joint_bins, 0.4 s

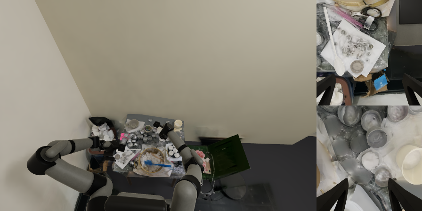R joints -40 16 -41 -78 -18 58 -62, 554 -86 95, 11 21 -97, 89 -45 0, 53. L joints 19 140 17 -139 52 2 -36, 350 232 155, -1 -30 -95, -100 5 -1, 89. Camera -68 -53 1177, 65 2 -76, 6 -100 3

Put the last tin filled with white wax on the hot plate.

138 111 136 156 118 109 137 153 128 128 128 128 128 128 128 255
